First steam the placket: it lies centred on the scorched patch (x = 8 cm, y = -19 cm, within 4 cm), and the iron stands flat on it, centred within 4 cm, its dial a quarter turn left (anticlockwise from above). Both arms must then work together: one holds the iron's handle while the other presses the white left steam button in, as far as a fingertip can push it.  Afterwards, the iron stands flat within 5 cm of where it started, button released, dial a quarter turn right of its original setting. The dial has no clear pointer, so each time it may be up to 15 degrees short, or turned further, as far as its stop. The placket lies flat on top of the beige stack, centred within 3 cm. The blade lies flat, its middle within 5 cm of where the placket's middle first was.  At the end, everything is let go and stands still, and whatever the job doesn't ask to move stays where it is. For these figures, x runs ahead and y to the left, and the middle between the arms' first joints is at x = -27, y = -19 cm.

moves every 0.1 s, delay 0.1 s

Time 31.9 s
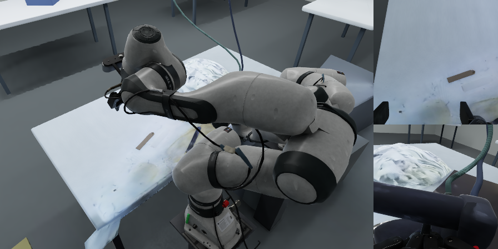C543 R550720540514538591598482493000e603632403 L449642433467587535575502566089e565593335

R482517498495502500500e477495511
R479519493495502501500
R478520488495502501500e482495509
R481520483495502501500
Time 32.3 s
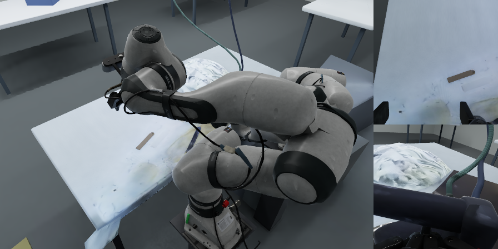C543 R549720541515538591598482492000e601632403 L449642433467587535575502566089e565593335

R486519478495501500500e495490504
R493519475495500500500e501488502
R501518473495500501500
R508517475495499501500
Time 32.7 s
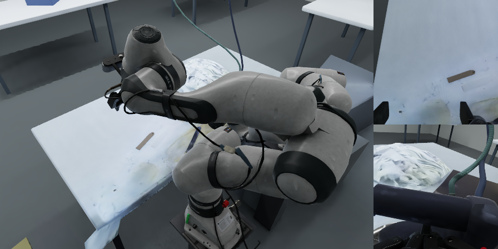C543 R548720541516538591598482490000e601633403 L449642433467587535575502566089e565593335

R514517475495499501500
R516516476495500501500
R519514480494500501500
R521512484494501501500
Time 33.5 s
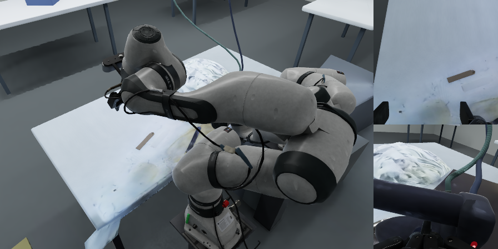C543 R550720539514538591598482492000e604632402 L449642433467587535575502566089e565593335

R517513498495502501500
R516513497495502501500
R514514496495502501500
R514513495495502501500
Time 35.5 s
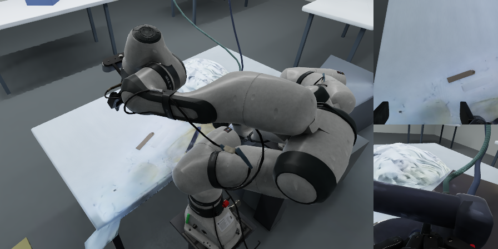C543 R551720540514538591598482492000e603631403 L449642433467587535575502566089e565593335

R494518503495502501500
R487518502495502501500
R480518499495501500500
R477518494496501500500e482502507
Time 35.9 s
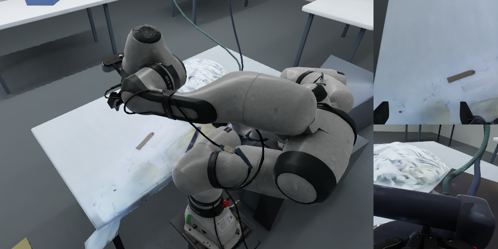C543 R550720541515539591598483491000e601630404 L449642433467587535575502566089e565593335

R475519490496501500500
R480519484496500500500e492503503
R482521480496500500500
R492520477496499500500e505501498
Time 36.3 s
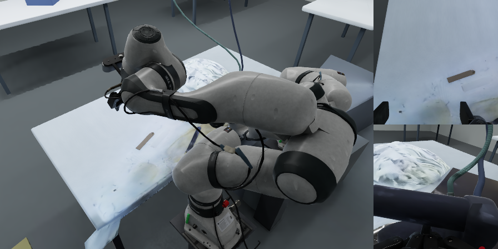C543 R548720541516540590598483490000e600630405 L449642433467587535575502566089e565593335

R500521474496499500500e511500495
R508520475496499500500
R516518476496499500500
R521516480496499500500
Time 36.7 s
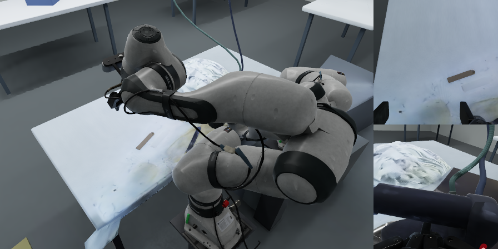C543 R547720540516540590598483490000e600630404 L449642433467587535575502566089e565593335

R526516485496500500500
R527517491496500500500e511496497
R528518496496500500500e507498498
R522518501496501499500
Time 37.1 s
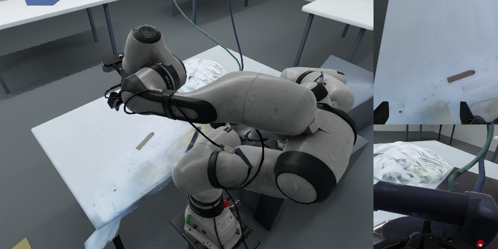C543 R548720539514540591598485492000e602629404 L449642433467587535575502566089e565593335

R516518505496502499500
R508517506497502498500
R501516507497502498500
R494515505497502498500
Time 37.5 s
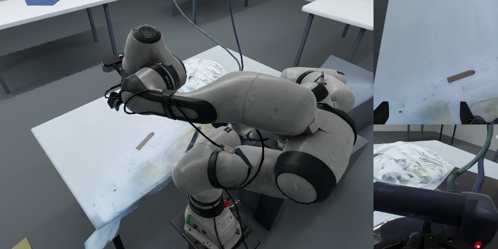C543 R549720539514540590599485492000e602629404 L449642433467587535575502566089e565593335

R487514501497501498500
R485514495497501498500e488507504
R483514490497500498500e492507502
R488512485497500498500
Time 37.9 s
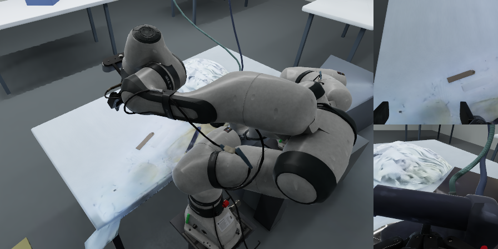C543 R547720541515541590598485490000e600629405 L449642433467587535575502566089e565593335

R491514480497499498500e507504496
R499515478497500498500e512504494
R507516477497499499500
R516515479497499498500
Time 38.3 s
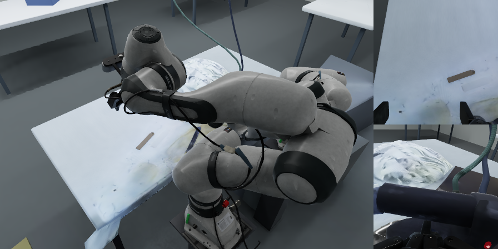C543 R546720539515541590598485490000e600629405 L449642433467587535575502566089e565593335

R522515482498499498500
R524517484498500498500
R525518489497500498500
R526518493497501498500
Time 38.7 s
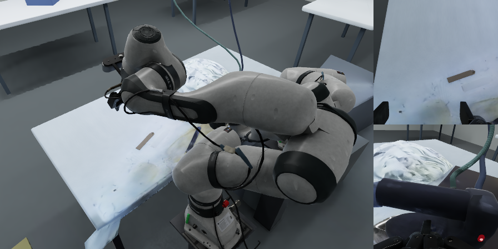C543 R547720537514541590598485492000e603629403 L449642433467587535575502566089e565593335

R526518496497501499500
R526518496497502499500
R526517499497502498500
R526517502497502498500
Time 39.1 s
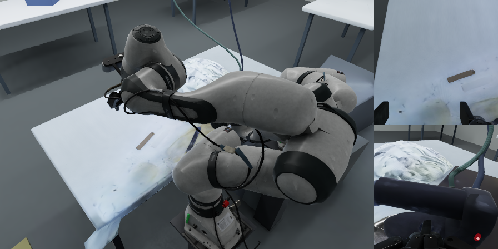C543 R548720537513541590599485493000e604629403 L449642433467587535575502566089e565593335

R526516506497502498500
R526516505497503498500
R526516505497503498500
R525516504497503497500
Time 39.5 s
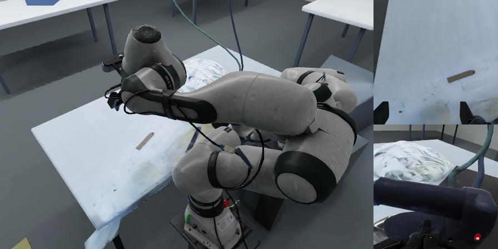C543 R548720537512541590599485493000e604629403 L449642433467587535575502566089e565593335

R525516504497503497500
R525515504497503497500
R500500500500500500500
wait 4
Re500500500
Re500500500
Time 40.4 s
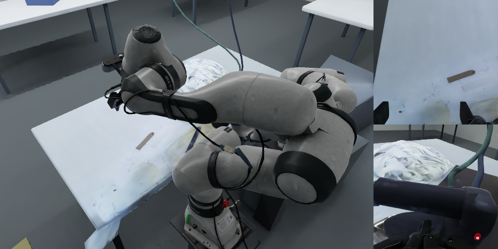C543 R548720537512541590599486493000e604629403 L449642433467587535575502566089e565593335

hold
R500497498502500497500
R500494496503501495500
R499492485503501495500
R498490477503501496500
R498490475502500497500
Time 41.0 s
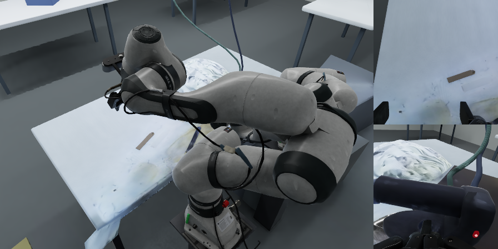C543 R548720535515540590598484491000e606629402 L449642433467587535575502566089e565593335

R498489475
R500489479
R501490482
R502491485
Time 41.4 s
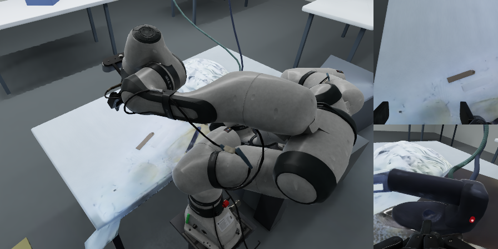C543 R547719528514539591598482493000e611629401 L449642433467587535575502566089e565593335

R502492487
R502492488
R502492488
R502492488
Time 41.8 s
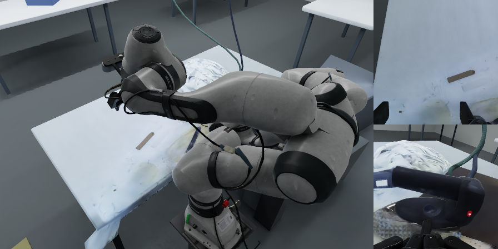C543 R546718525514540591598482493000e613627401 L449642433467587535575502566089e565593335

R502492490
R503493493
R503493496
R503493497
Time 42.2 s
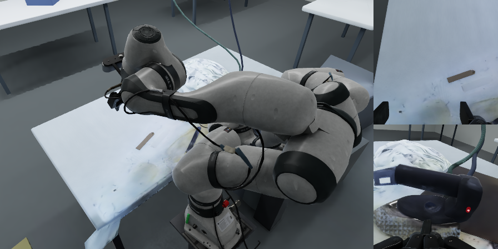C543 R546718523514540591598481493000e615627401 L449642433467587535575502566089e565593335

R503493498
R503493498
R503495497
R502497498
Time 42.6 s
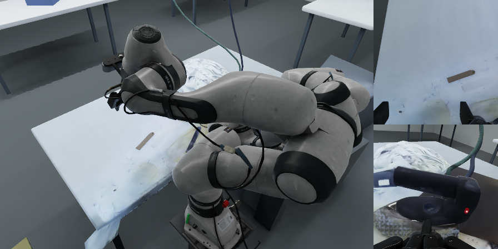C543 R546717523515539591598482492000e615626401 L449642433467587535575502566089e565593335

R502499498
R501499500
hold
R501499502
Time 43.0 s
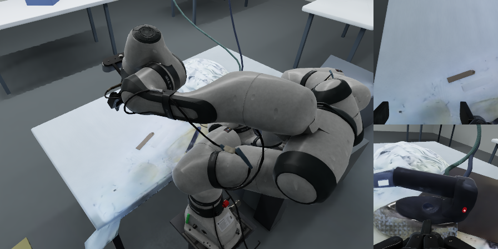C543 R546716522515539591598482491000e616625401 L449642433467587535575502566089e565593335

hold
hold
hold
hold
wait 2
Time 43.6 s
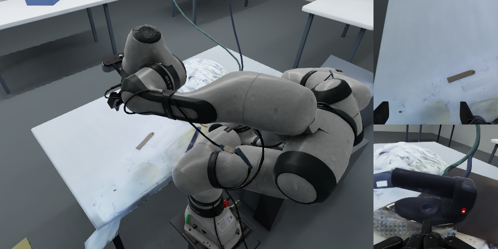C543 R547716522516539591598482491000e616625401 L449642433467587535575502566089e565593335

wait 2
R499497500497495498540 L509510507498504500460
R498493499493491496540 L518521513496508499460
R498491499491489494540 L523527517495510499461
R501491498488488493540 L527533520494512498472
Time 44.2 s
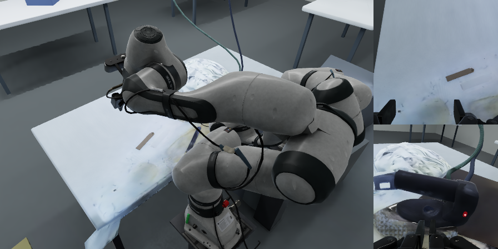C543 R546714523512540591598480495016e617623401 L451644434468588535577503564070e564593334

R502492497486487492540 L528535522494513499481
R502494496486487492539 L526532521495513499492
R502494495485487492531 L526533523495514499500
R501494495485486492522 L527534523495514499500
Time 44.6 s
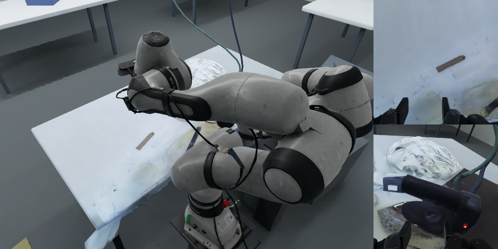C543 R546710523505548588596474509051e620614404 L459654440473591531583505555047e560591332

R501495495485487493513 L525532522496513499500
R499495495485487492500 L526534523496513498500
R498495494485486492500 L527535524495514498500
R496496494486487493500 L526533522495513498500
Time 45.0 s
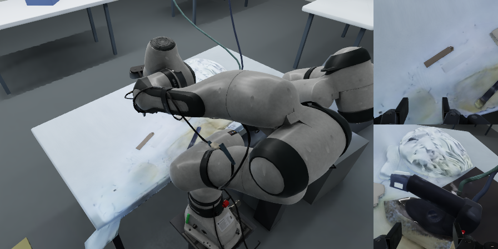C543 R546707523498557582592469524068e623603410 L466662445478593529589507544047e554587332

R493496494486486493500 L527534523495514498500
R490495495486486493500 L528535524495514498500
R489495496486486493500 L526533522495513498500
R488494497486486493500 L527534523495514498500
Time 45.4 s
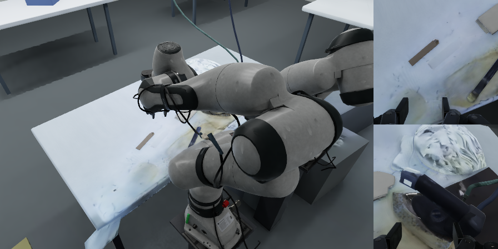C543 R544704522494567574586466538068e624593417 L474671451483595526594508533047e547582336

R488494498486485493500 L527535523495514498500
R489495498487486494500 L526533522495513498500
R490494499486486494500 L527534523495513497500
R492494500486485494500 L528535524494514497500
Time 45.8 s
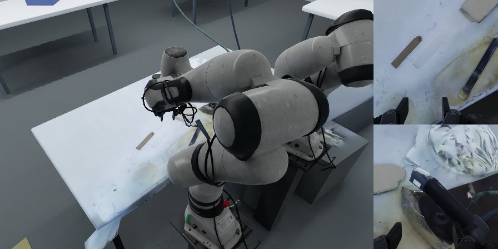C543 R542702523491576565577464552068e624584427 L482681457486597522597509521047e540575343

R492493501487486495500 L526531524495513497500
R495494502487486495500 L527532525494513497500
R497494504487485495500 L527533527494514497500
R499493504488486495500 L526531526495513497500
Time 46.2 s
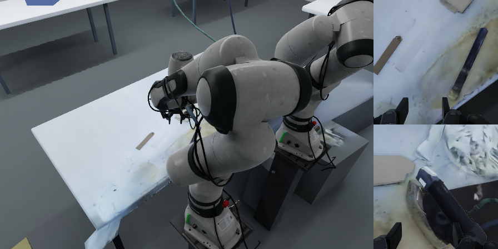C543 R542700524489584554568467566068e626575439 L490690462490598517599509509047e533570353

R502494506488486495500 L527533526494513497500
R504494507488486494500 L528535527494514497500
R505494507489487494500 L526533525494513497500
R505494508489486494500 L526534526494514497500
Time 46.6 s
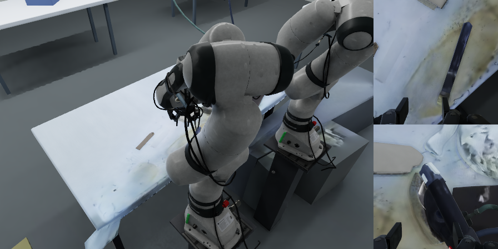C543 R544699526488590541556472578068e630570450 L498699468494599512600507496047e527566367

R503493508488486494500 L525536526494514497500
R501492508489487495500 L522534524494513498500
R497491511487486494500 L520539522494513498500
R495490514486485494500 L517541520495512498500
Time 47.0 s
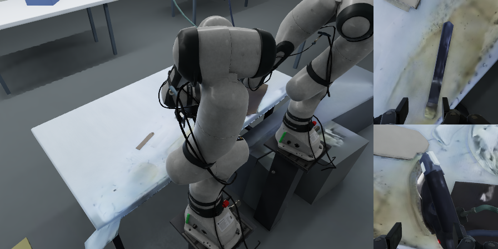C543 R549700529491595529541477588068e633567459 L506709474497600506598504483047e521566384

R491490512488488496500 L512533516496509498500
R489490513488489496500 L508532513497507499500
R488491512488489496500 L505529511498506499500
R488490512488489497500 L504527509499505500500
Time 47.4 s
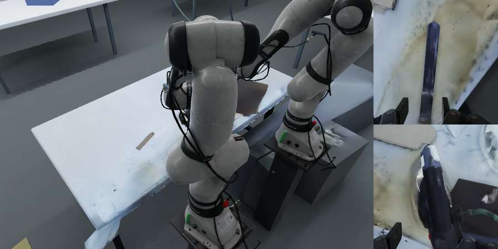C543 R551700533495598518530484594068e632566466 L509718477499600502597501475047e517567395

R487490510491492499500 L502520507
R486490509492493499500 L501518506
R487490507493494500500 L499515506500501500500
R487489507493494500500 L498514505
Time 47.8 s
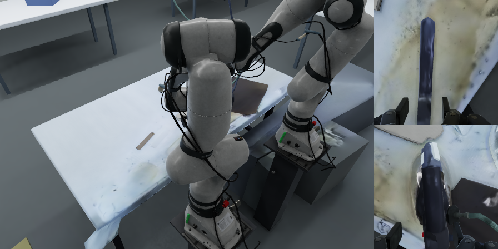C543 R551700535499600510521491597068e629565471 L511724478500600501596501471047e514570402

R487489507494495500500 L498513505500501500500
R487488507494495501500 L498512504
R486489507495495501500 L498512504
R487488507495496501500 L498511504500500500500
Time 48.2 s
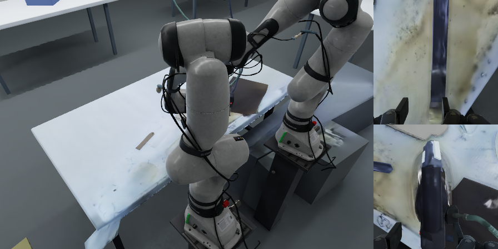C543 R552700537502600505516495599068e628565474 L511728478500600501595500470047e512571406

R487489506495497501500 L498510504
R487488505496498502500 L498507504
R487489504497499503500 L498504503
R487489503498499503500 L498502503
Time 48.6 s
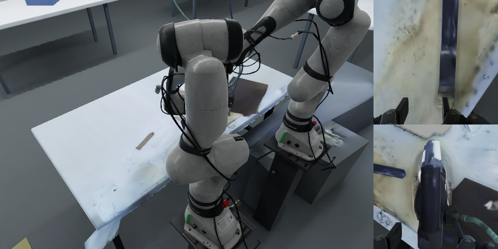C543 R551700538504600502512498599068e626565476 L512730479501600500595499470047e511572409

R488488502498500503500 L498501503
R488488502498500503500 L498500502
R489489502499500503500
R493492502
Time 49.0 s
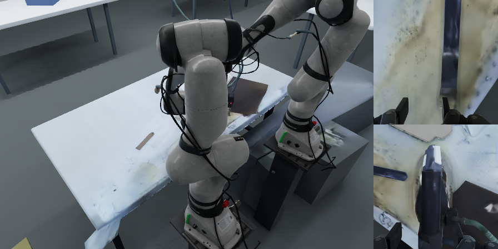C543 R549698538502600501512499599068e626565477 L511730479500600500595500470047e510573409

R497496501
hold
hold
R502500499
